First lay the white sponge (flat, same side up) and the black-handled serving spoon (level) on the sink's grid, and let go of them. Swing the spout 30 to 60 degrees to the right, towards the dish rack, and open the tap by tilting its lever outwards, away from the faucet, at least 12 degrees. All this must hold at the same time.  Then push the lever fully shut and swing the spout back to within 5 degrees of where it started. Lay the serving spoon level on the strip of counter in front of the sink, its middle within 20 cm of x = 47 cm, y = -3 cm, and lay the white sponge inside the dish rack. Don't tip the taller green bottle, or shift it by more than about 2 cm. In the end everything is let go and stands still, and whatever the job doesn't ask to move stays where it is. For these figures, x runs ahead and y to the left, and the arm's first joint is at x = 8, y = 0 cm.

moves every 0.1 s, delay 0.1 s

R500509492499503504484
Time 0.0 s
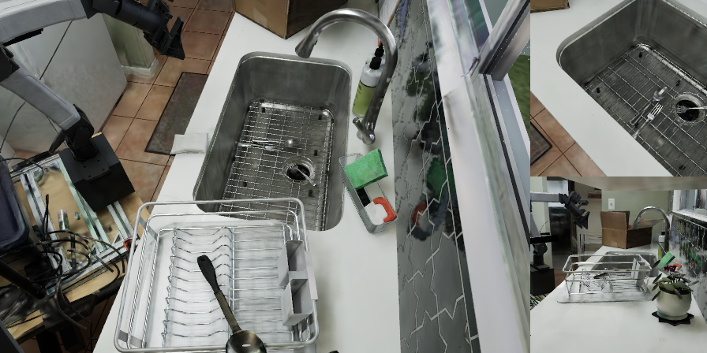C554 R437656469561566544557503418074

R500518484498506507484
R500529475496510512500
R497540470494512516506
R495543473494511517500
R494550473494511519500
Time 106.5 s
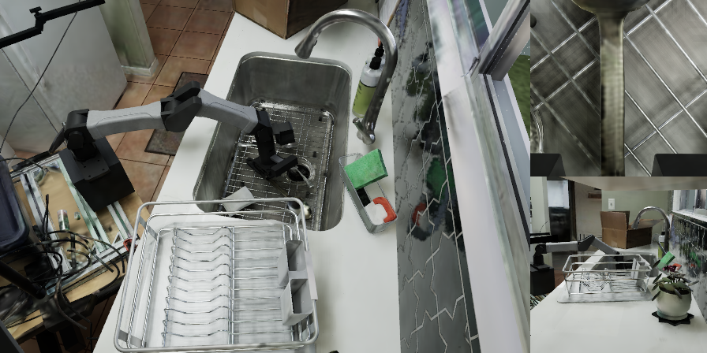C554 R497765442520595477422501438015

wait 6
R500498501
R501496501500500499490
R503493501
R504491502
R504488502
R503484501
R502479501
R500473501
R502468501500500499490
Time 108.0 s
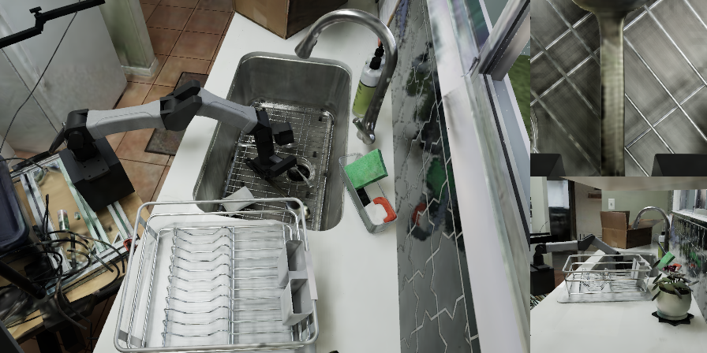C554 R495765442517596476422499438015

R507462502
R511463503500500496490
R513465504501500495490
R513470503501500495490
R511474503500500496490
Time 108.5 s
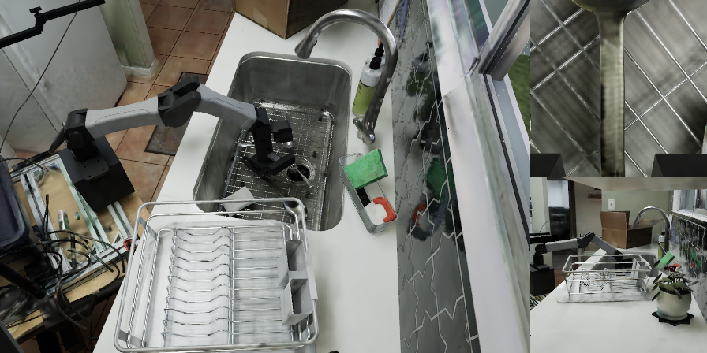C554 R494761442516596476422498438015

R511475503500500496490
R512475503501500496490
R513476503501500495490
R511481503500500496490
R506490502
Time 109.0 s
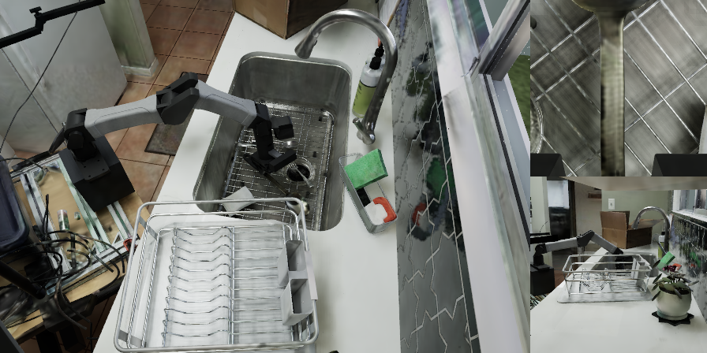C554 R496755442520595476422501438015

hold
R500503499
R501503499
R500504499
R499504499
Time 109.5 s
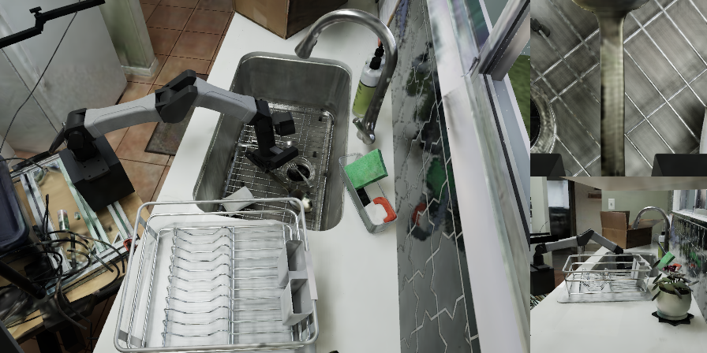C554 R497754442520595477422501438015

R498505499
R498505499
R498505499
R498505499
R497505499
R498505499
R497506499
R497506500
R497506500
R497505500
R498503500
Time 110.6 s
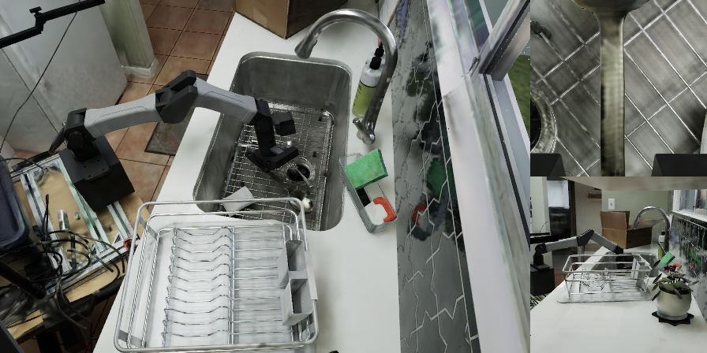C554 R497755442520595476422501438015

hold
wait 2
R499491499501495500490
R498482499501490500490
R495468500501482500490
R497449502501475499490
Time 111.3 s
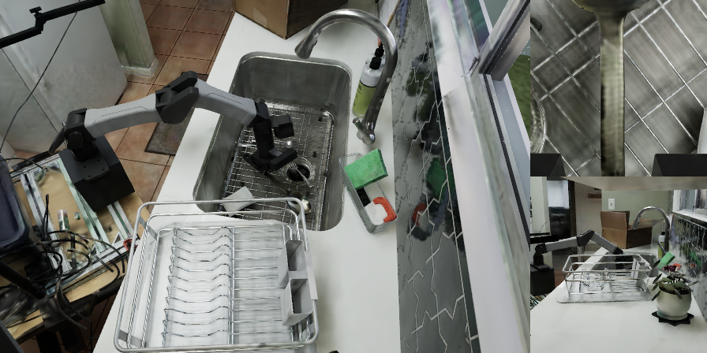C554 R493757441517596476425496434015

R505431504503471495490
R509425505503469494490
R505428504503468495490
R500436503502468497490
R496442502502468499490
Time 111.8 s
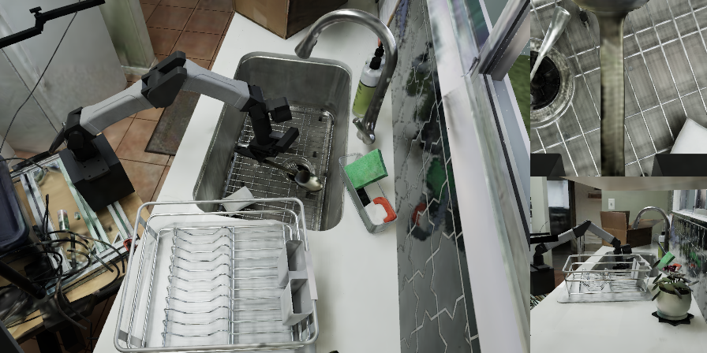C554 R493736441527595485452500412015

R495444501502468500490
R494442501502467500490
R496439501502467498490
R499437501503468496490
R500435502503468495490
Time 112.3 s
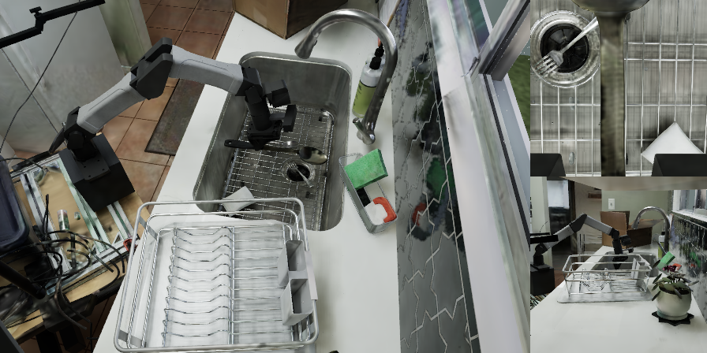C554 R490721440525597495486499401015

R498439503503468495490
R497442503504468494490
R492448504504468493490
R487453505504467494490
R477463505503467496490
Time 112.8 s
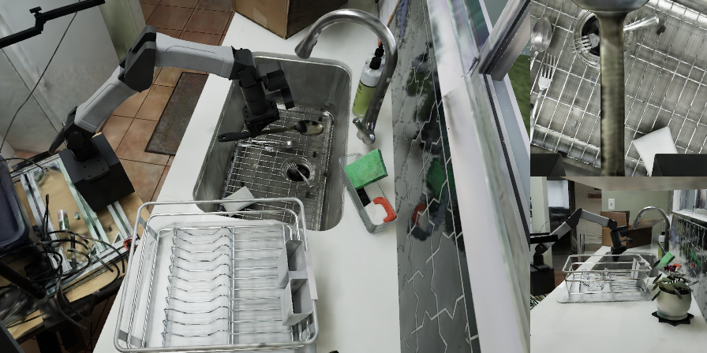C554 R487706440525596507522501403015

R472473506503467497490
R467481507503467497490
R467484507503468497490
R465484509503467496490
R466484512503467496490
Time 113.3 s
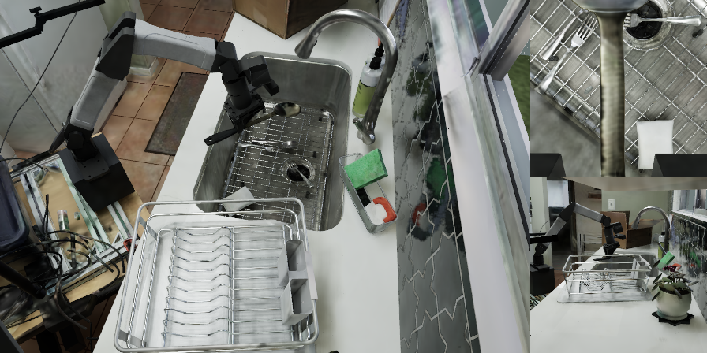C554 R475703438519597517554504416015

R465485514503466496490
R465486514504466495490
R465487512504467495490
R464488511504467496490
R465489512504467496490
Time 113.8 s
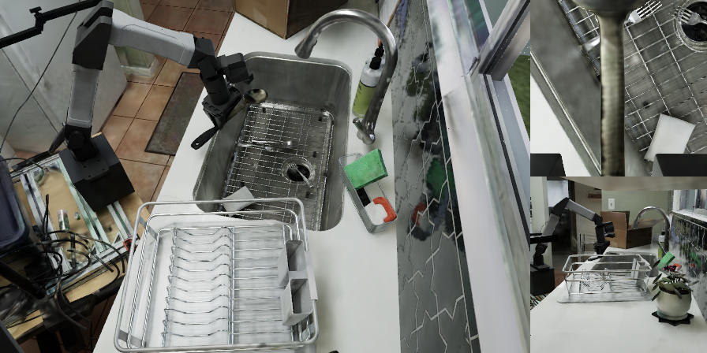C554 R461702440511597524581506442015

R464491512504467496490
R465502512504468496490
R465512511504469496490
R476520510503476497490
R485522508503484498490
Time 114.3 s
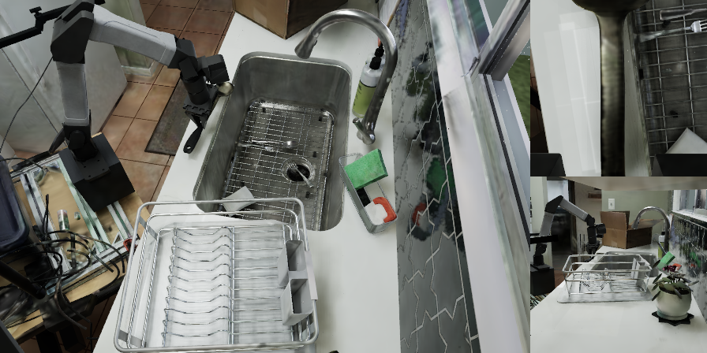C554 R449706443502596528596506473015

R494512507503490497490
R493506505503494499490
R492503505503495500490
R493502505503496500490
R494501505503496500516
